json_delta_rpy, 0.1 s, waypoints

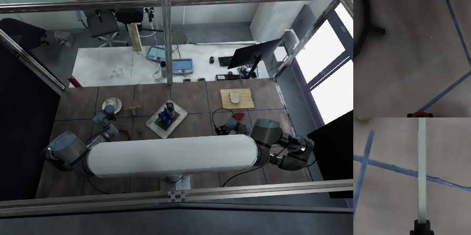R 326 -474 79, 1 -3 -100, 97 26 0, 19. L 563 597 90, 17 34 -92, 41 83 38, 20. Camera -192 -6 1651, 42 -3 -91, -7 -100 0

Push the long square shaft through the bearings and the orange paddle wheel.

{"right": {"position": {"x": 0.2, "y": 1.6, "z": 6.8}, "rotation": {"roll": 0.3, "pitch": 0.3, "yaw": 0.1}, "grip": 0.00}, "left": {"position": {"x": 0.1, "y": 0.0, "z": 0.7}, "rotation": {"roll": 0.2, "pitch": 0.0, "yaw": -0.1}, "grip": 0.00}}
